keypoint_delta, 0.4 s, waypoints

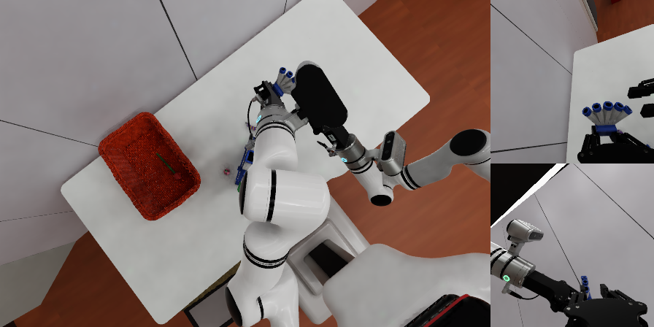R 135 495 182, -67 -45 59, 44 40 81, 29. L 57 506 201, 7 75 66, 63 48 -61, 22. Camera 825, 0 100 9, 100 0 0

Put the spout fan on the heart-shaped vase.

R500500500502502504498498496 L511494505490488516516510488
